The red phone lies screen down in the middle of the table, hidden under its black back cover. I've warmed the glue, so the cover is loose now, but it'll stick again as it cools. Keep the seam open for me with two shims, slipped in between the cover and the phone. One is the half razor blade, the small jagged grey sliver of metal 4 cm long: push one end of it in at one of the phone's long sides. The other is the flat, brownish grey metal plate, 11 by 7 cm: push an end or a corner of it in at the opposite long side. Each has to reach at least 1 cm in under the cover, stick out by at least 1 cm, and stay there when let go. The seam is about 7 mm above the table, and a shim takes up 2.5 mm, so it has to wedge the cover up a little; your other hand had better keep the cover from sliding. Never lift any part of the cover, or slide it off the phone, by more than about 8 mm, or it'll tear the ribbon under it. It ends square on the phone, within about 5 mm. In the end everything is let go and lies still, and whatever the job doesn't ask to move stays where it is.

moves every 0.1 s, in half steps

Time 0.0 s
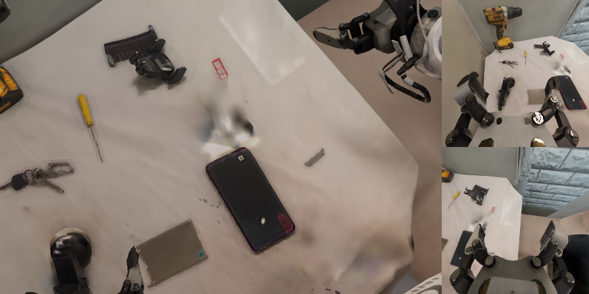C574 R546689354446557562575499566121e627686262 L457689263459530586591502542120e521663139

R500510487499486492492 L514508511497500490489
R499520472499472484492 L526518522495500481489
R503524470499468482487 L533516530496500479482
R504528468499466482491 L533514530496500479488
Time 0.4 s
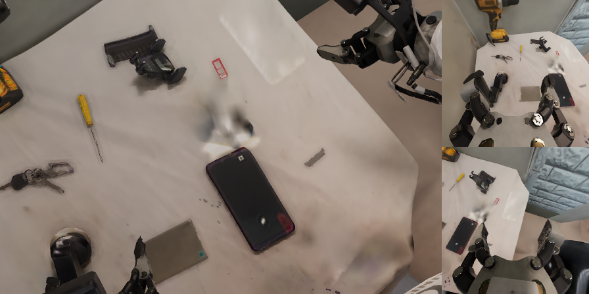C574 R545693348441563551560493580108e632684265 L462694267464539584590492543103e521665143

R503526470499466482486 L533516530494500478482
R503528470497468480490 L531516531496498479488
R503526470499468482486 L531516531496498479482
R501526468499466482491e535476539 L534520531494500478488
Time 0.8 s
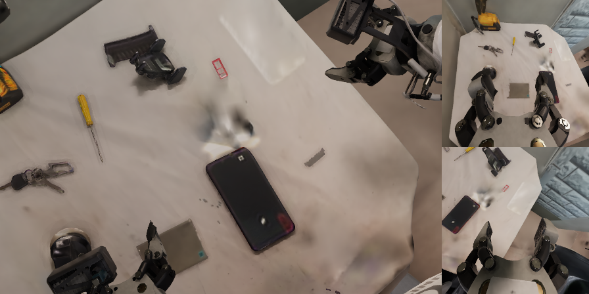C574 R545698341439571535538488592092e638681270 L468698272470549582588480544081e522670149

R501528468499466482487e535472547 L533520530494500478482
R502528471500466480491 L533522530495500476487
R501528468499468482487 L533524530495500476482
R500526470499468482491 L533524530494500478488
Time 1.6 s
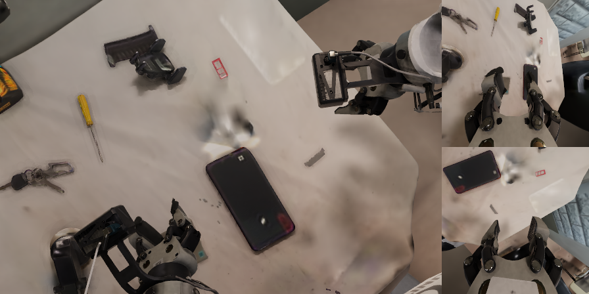C574 R545710327450587505485486598061e644671288 L482710283487563576577458548038e524677163

R500532470499466482486e497472548 L534534531494500478482
R500534470500466483491e496468552 L534536531494500478488
R505538471502466481487 L535542529493500477482
R501540468499466482491 L535546529493500477488
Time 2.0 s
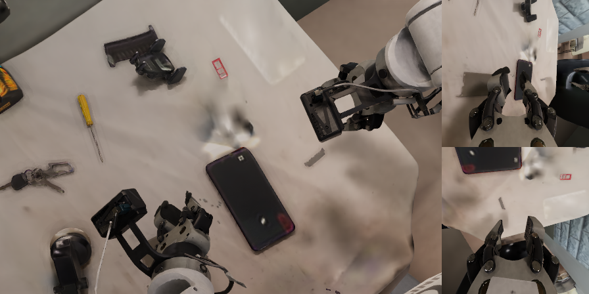C574 R546718321463593493460490591045e642667296 L489718288498568573569448550016e525679171

R497542468498468483486e472486537 L529550527495500481488
R496542472498470483491e475482539 L525548524496500485493
R502530484500478487495 L515534514497500490500
R499526492500488493492 L508524509498500496496
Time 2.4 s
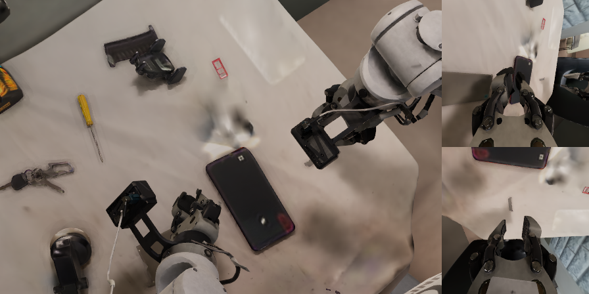C574 R546725316474596486443496582033e637665301 L493727292505571571564444552002e525680176

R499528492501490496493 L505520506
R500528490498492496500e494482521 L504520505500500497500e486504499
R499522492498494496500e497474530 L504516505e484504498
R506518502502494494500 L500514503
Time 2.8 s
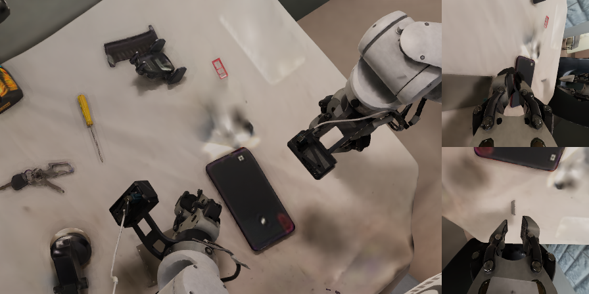C574 R545731314477596484439498579028e635663304 L494731293506571571563443552000e523681176

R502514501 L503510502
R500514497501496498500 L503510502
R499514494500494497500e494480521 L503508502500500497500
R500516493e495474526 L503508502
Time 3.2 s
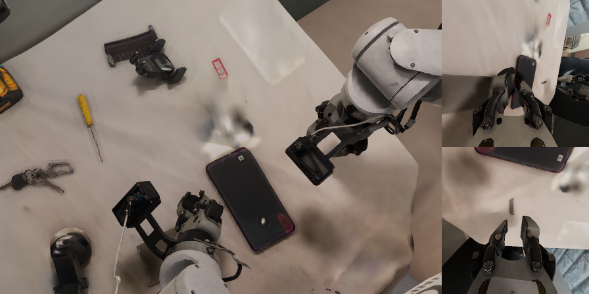C574 R545734313479596483436499577028e634662306 L495733293506571570563443553000e523681176

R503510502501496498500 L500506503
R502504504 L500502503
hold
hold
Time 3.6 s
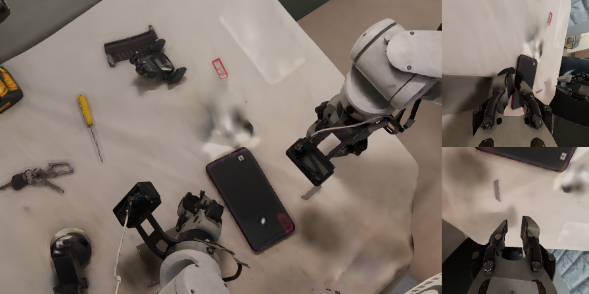C574 R545734313479596483435499576028e634660307 L495733293506571570562442553000e523681177

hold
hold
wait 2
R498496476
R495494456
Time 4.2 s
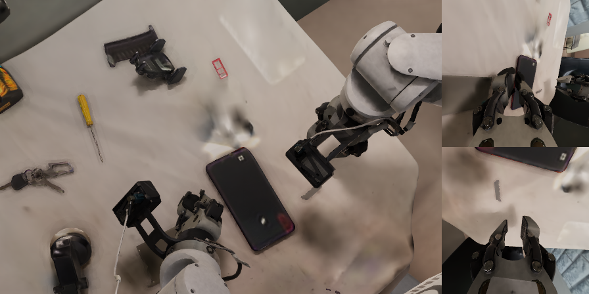C574 R545734311480597484436499577028e634660307 L495733293506571570562442553000e523681177

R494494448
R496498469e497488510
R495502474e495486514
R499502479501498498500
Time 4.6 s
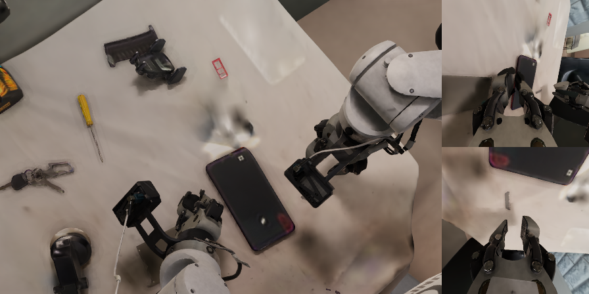C574 R545734305480597484436499576028e634659308 L495733293506571570562442553000e523681177

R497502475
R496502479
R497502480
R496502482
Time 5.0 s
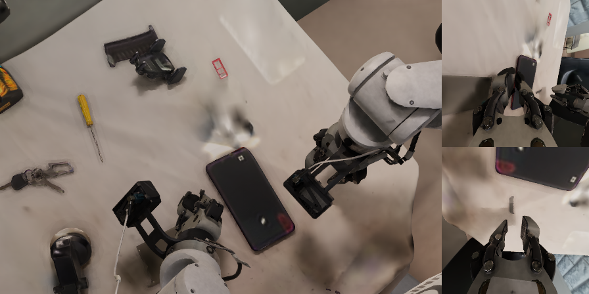C574 R544734301480597484435499576028e634660308 L495733293506571570562442553000e523681177

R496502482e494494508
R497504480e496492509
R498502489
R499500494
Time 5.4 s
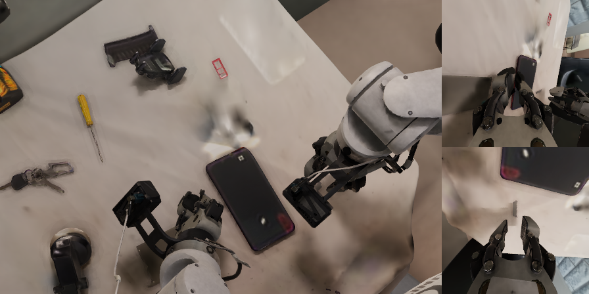C574 R544735299480597484435500576028e633659309 L495733293506571570562442553000e523681177

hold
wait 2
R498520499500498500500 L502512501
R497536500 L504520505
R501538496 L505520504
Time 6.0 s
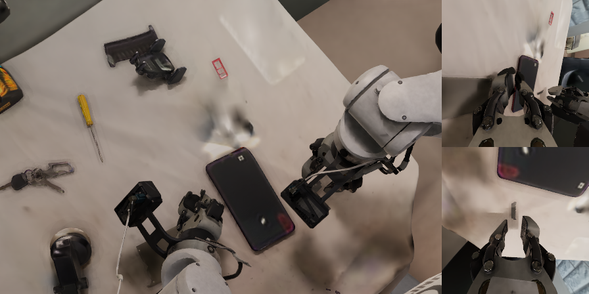C574 R543739299480597484434499575028e632660308 L495736294506571570562442553000e523681177

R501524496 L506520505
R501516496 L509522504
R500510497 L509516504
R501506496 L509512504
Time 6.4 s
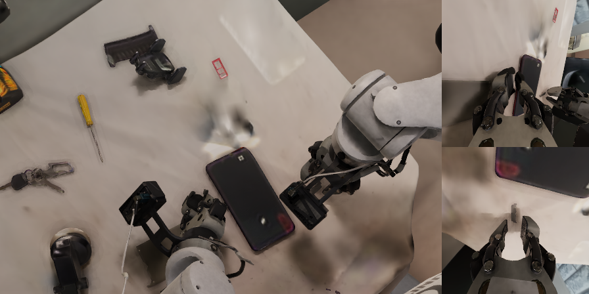C574 R543742299480597484434499576028e632661308 L496739294506571570562442553000e523681178

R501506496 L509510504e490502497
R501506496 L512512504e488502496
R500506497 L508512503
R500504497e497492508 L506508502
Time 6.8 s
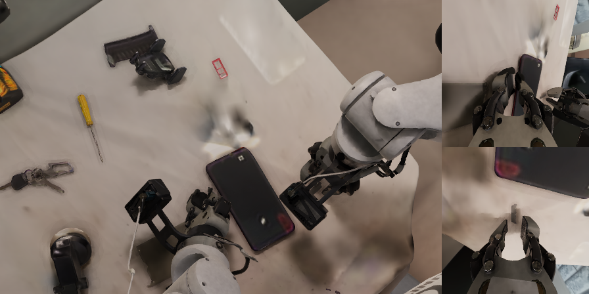C574 R543743299480597484434499575028e632661308 L498741296506571570562442553000e522681178

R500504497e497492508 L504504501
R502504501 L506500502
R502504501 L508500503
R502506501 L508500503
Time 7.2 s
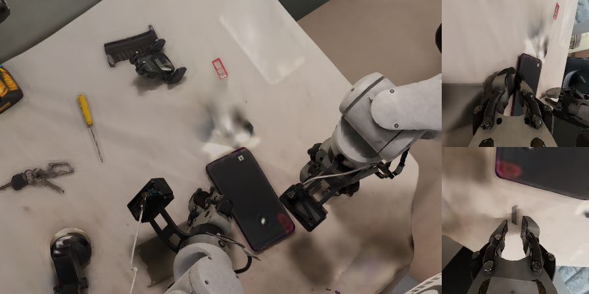C574 R543743299480597484434499575028e631660308 L499741296506571570562442552000e522681179

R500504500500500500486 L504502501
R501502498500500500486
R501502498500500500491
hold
